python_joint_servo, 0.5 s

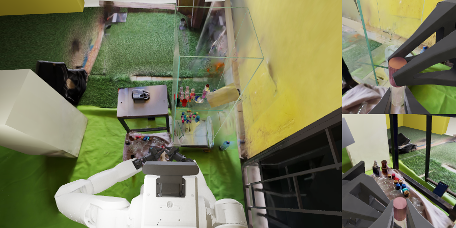R joints 21 -12 22 106 3 -3 31, 392 58 190, 56 80 -20, 82 -57 -2, 14. L joints 11 55 -68 -103 35 -18 -1, 391 69 153, 56 -80 -24, -82 -57 0, 14. Camera 56 -8 1524, 41 2 -91, 2 -100 -1
right.servo_j([0.373, -0.203, 0.382, 1.854, 0.056, -0.046, 0.533])
right.gripper.move(0.014)
left.servo_j([0.193, 0.963, -1.180, -1.804, 0.607, -0.309, -0.012])
left.gripper.move(0.014)

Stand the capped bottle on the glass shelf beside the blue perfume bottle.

right.servo_j([0.368, -0.201, 0.384, 1.822, 0.058, -0.018, 0.532])
right.gripper.move(0.000)
left.servo_j([0.195, 0.964, -1.180, -1.807, 0.607, -0.313, -0.011])
left.gripper.move(0.000)
